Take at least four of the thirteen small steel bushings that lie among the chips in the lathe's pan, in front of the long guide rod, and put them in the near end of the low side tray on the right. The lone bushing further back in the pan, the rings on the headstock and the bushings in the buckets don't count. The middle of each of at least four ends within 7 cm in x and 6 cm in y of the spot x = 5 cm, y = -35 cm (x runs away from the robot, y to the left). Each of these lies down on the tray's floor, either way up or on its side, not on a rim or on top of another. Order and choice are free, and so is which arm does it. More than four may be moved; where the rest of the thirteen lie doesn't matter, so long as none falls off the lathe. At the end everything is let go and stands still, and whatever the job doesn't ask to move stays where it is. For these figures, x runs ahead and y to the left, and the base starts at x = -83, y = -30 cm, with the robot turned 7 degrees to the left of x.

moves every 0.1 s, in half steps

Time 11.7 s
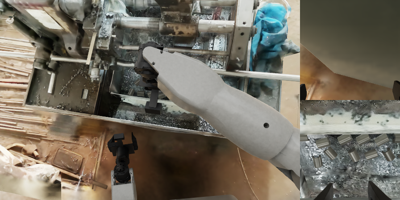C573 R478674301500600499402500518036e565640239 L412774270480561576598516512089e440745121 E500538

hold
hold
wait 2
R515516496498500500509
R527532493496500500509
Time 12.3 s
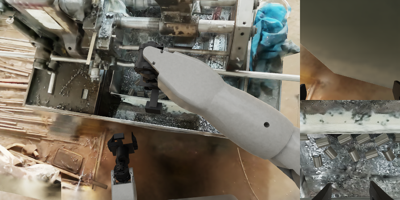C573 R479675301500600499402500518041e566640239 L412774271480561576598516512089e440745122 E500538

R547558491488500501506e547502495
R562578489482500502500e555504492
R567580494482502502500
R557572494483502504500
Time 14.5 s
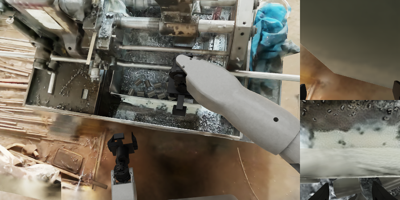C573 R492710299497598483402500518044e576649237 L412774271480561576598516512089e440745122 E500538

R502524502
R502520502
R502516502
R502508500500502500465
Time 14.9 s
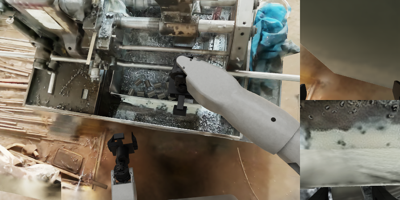C573 R493713300497598483402500518038e575650237 L412774271480561576598516512089e440745122 E500538

R500502500500502500465
R500500500500500500477
R502500500500500500478
R502502500500500498478
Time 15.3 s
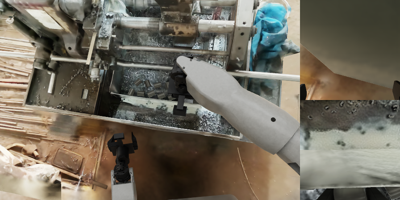C573 R493713300496598483402500518032e575650237 L412774271480561576598516512089e440745122 E500538

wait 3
R500486498
R498470496
R499444492
R497420490
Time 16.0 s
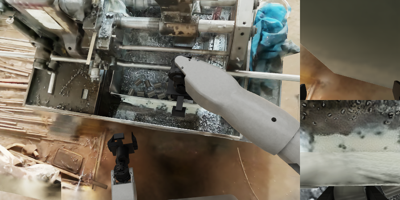C573 R492708298498598482402501517032e576648238 L412774271480561576598516512089e440745122 E500538

R504394484
R518382482
R563400481508502499490
R601422483512502499490
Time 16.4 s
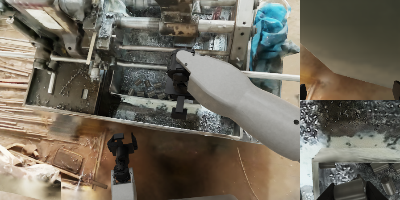C573 R495688293497599485401499516032e584639236 L412774270480561576598516512089e440745122 E500538

R634444489514502498490e626452458
R653458498515504496490e629460451
R657462503517502494490
R651460504519500496490e620482438
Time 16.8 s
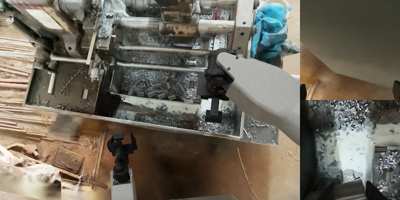C573 R520681293501600494401502517032e604633228 L411774270480561576598516513089e440745121 E500538

R649474500520500498490e617492431
R652486496518502498490e616504425
R654510490517502496490e612518419
R655528486515502496490e609530414
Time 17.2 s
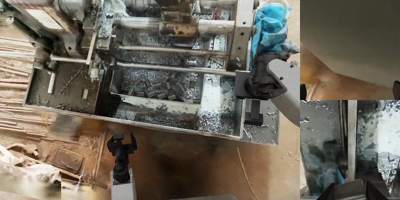C573 R545679293502600506401501517032e623634217 L411774270480561576598516513089e440745121 E500538

R641564481510502497490e597544417
R627590479506502499490e582554421
R591620479
R561638481
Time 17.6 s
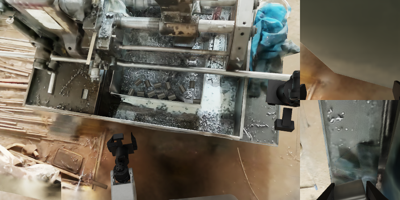C573 R567696291503599511402501519032e636642204 L412774270480561576598516512089e440745121 E500538

R528636487
R509626489e501566490
R505606494e497564494
R502602498e494560495
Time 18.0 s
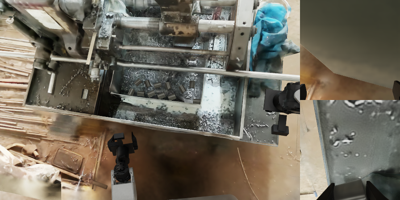C573 R569715290503599511402501518032e638651201 L412774271480561576598516512089e440745122 E500538

R503594494
R501576488
R499538494
R499510506
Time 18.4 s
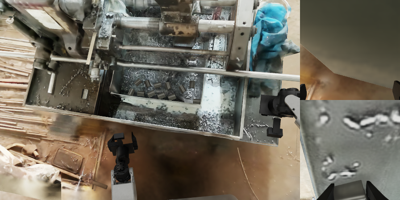C573 R569728288503600509402502518032e637657201 L412774271480561576598516512089e440745122 E500538

R500504504
hold
hold
hold
R500500500502500500514
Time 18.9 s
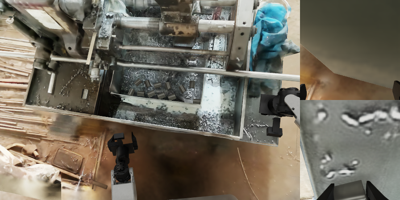C573 R569728289503599510402501518032e637657201 L412774271480561576598516512089e440745122 E500538

R500500500502500500514
R500502500500500500513
hold
hold
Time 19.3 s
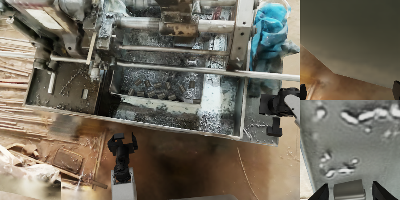C573 R569728289503599510402501518044e637657201 L412774271480561576598516512089e440745122 E500538

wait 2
R500480498
R500460498
R498430500
R499406506
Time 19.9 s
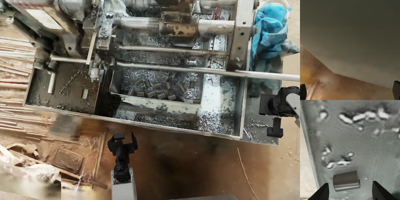C573 R568721288503600509402502518044e637655202 L412774271480561576598516512089e440745122 E500538

R501384508504500500489
R497376506502500500489
R481370508502500500493
R469368511
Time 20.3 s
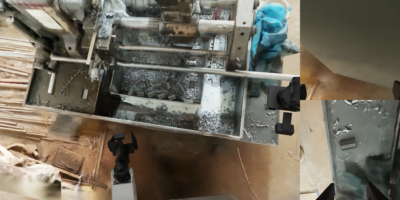C573 R568698289504600508402502519033e636647203 L412774271480561576598516512089e440745122 E500538

R440384513
R411400518504496502500
R385428521506492503500
R375450522508488503500e435454561
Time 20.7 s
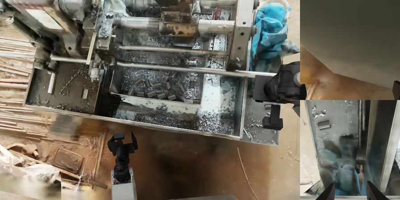C573 R551680292502599512401500516033e628640212 L412774271480561576598516512089e440745122 E500538

R369480519510486503500e433460557
R365488521512484503500
R363490523516482504500
R365506519513480506500
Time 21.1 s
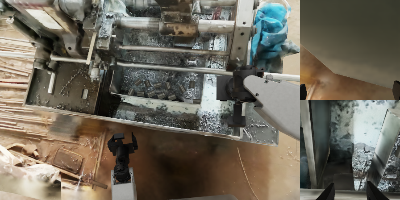C573 R526678296498598520400496505033e615637222 L412774271480561576598516512089e440745122 E500538

R367518515512482503500
R371528515512482503500
R369530517510484503500
R369530517508484503500
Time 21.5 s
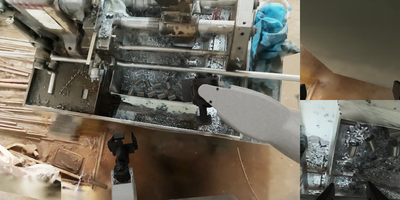C573 R501683300492596527400494493033e599639231 L412774271480561576598516512089e440745122 E500538

R373530522508488503500
R375536522506490503500
R400546527
R422556529e417544519
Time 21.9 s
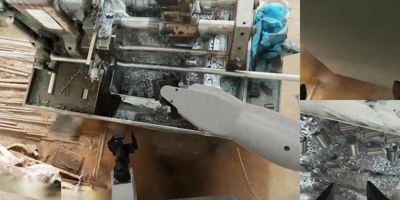C573 R480689305489595531401492487033e582643237 L412774271480561576598516512089e440745122 E500538

R457558521e449546508
R481562510
R500540504
R504512504
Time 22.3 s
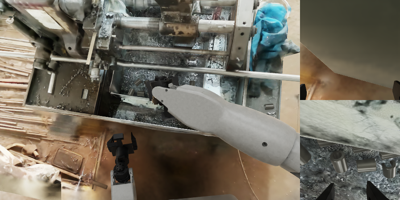C573 R475700307489595529401493487033e576650238 L411774270480561576598516512089e440745121 E500538

hold
R502492504
R500496504
hold
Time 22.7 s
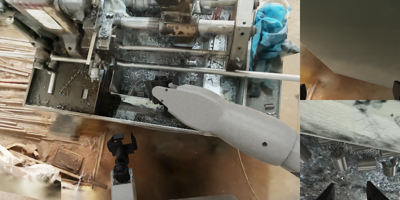C573 R475699307489595530401493487033e576649238 L411774270480561576598516512089e440745121 E500538

hold
hold
hold
R506506501
R510508503
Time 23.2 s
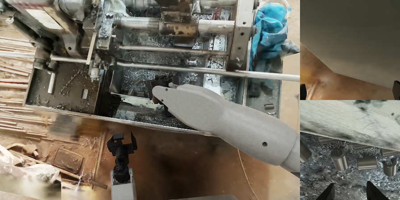C573 R475699307489595530401493487033e576650238 L411774270480561576598516512089e440745121 E500538

R508516503
R506522503
R504532502
R502538504
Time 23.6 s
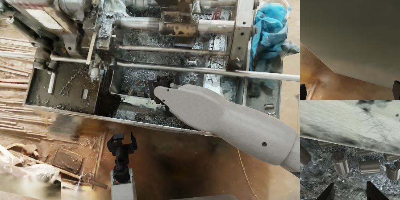C573 R476702308489595530401492487033e576651237 L411774270480561576598516512089e440745121 E500538

R501538506
R501536506
R499532506
R497530506e488528499
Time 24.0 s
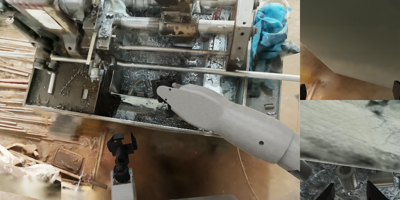C573 R477708310489595530401493487033e576654237 L411774270480561576598516512089e440745121 E500538

R496524504e488526499
R498526500
R498522500
R500516504
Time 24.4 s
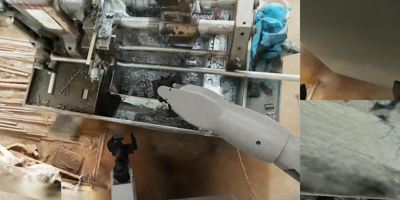C573 R477712311489595530401492488033e575657237 L411774270480561576598516512089e440745121 E500538

R498506502500500498476
R498500498500500498476
R496500498500500500488
R496502498498500500491
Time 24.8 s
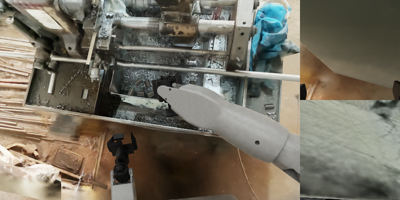C573 R477712312489595530401493487020e575657237 L411774270480561576598516512089e440745121 E500538

R496502498498500500490
R496500498500500500490
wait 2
R500486496
R503470492
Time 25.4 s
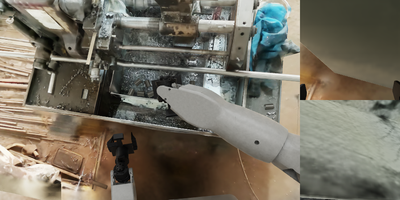C573 R477712311490595529401493487020e575657237 L411774270480561576598516512089e440745121 E500538

R502446486
R500424486
R508398487
R514384482
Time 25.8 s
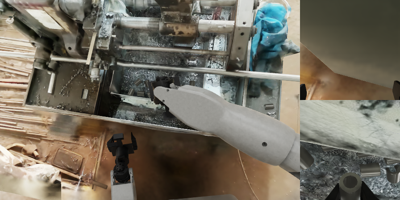C573 R476698306490595529401494486020e578651237 L411774270480561576598516512089e440745121 E500538

R554404470504504502490
R593426463504508502490
R629456465500512502490
R646472473500514502490
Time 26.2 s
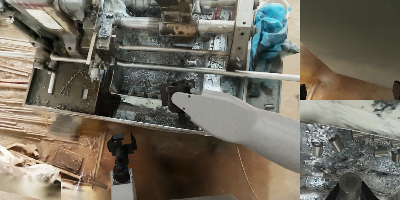C573 R491685299489595530401492490020e593645233 L411774270480561576598516513089e440745121 E500538

R646474473500514504490
R643472467500514504490e626496439
R645470467501516506490e625494430
R651472468501516506490e624494420
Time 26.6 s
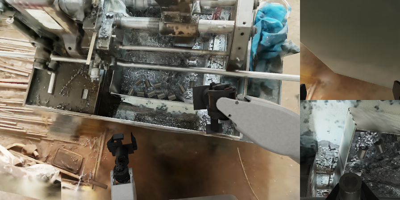C573 R514681293489595530401490497020e613645224 L411774270480561576598516513089e440745121 E500538

R657478464501516506490e624494410
R662480461500516504490e623496402
R664496461500516504490e618502393
R666514461502514504490e615510385
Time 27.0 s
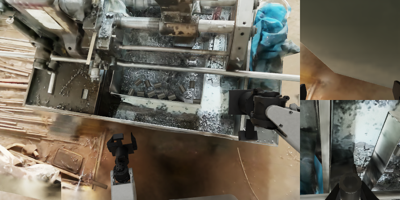C573 R537679288490594531401488504020e630645210 L411774270480561576598516513089e440745121 E500538

R647558467500512504490e598526391
R630598471500508502490e581536399
R595636477498506500490e555546424
R559652481494504497490
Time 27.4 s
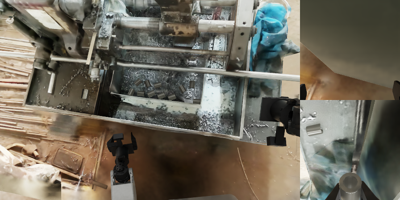C573 R558696285490594533401486509020e643650195 L412774270480561576598516512089e440745122 E500538

R520638488
R503622494
R502598502
R502586500
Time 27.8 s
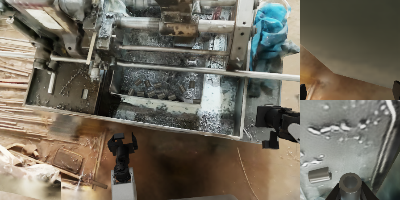C573 R559719283490594531401487509020e644657192 L412774271480561576598516512089e440745122 E500538

R500564500
R500548500
R500528502
R500514504e498516498
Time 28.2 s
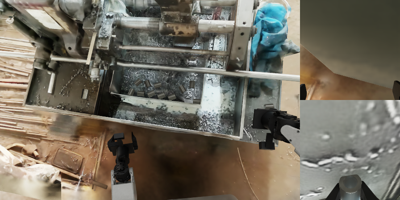C573 R559727283490595531401487509020e643660192 L412774271480561576598516512089e440745122 E500538

R500504504e498512498
R502506502
R502510498
hold
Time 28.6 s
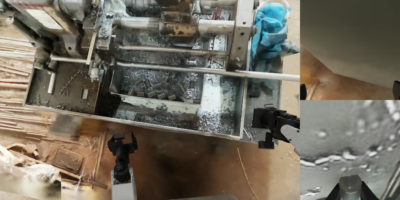C573 R559728283490594531401486510020e643661192 L412774271480561576598516512089e440745122 E500538

hold
hold
hold
R500498502502500500514
R500500500502500500514
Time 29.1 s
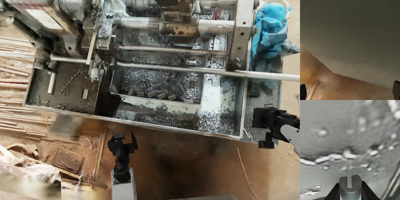C573 R559728283490594532401487509026e643661192 L412774271480561576598516512089e440745122 E500538

R500500498500500500511
hold
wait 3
R500480500
R500458500
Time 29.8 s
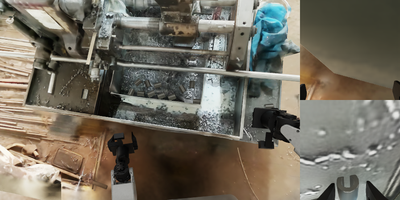C573 R559727283490595531401487510032e643660192 L412774271480561576598516512089e440745122 E500538

R498428500
R500404504
R501384506502500500511
R500374504502500500511
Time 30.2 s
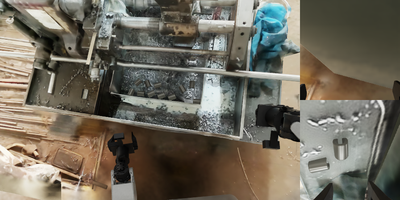C573 R558709283490595531401487510039e643656193 L412774271480561576598516512089e440745122 E500538

R487368505502498500507
R479364508
R448380514e468482547
R419394519e450486567
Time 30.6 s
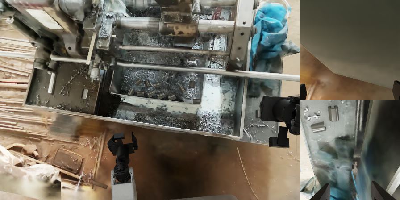C573 R554683285491594532401487511042e640650198 L412774271481561576598516512089e440745122 E500538

R383440523502494500500
R368478525500492498500
R361498533500492498500
R359504536500490498500
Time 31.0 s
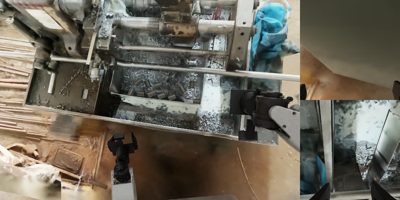C573 R532679289490594532401487507042e626649213 L412774271480561576598516512089e440745122 E500538

R357510538500490496500e388494586
R351514537500490496500e382488583
R347514537500490496500e372488578
R343512538500490496500e365490573
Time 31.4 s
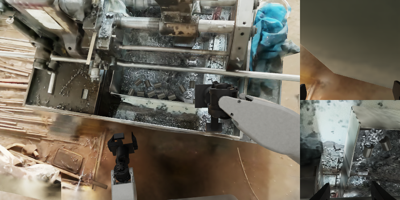C573 R510682296491595530401490502042e608649226 L412774271480561576598516512089e440745122 E500538

R338516540500490496500e358490566
R334522539502490496500e350492561
R334526543502492496500e343496553
R334530545502492496500e336500546
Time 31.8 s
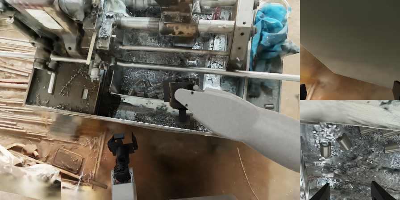C573 R488686302492595530400492499042e587648235 L412774271480561576598516512089e440745122 E500538

R354542548500494496500e349508535
R370554550e360516524
R409564536e400524513
R445566522e439528505
